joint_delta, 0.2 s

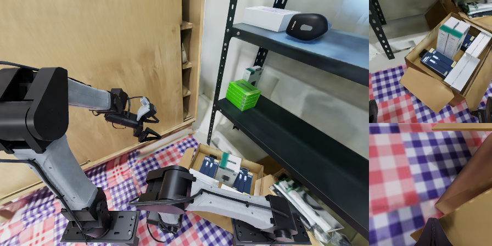R joints 81 167 66 21 46 55, 168 50 128, 73 1 -69, 27 -92 27, 0. L joints 1 100 57 -32 54 70, 330 120 474, 16 -81 -56, -97 -22 5, 98. Camera -99 -5 931, 71 1 -70, 1 -100 -1

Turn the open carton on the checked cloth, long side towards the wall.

R519573554494555547500 L507476500496506501501
